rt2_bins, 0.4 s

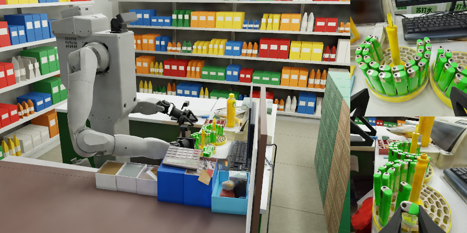R 504 29 94, 20 97 -13, 97 -19 14, 18. L 445 238 119, 93 -1 -36, -2 -100 -2, 89. Camera 1004 -1660 877, -32 88 -34, 94 34 0

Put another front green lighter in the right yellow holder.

0 124 127 123 127 128 124 238 128 128 128 128 128 128 3
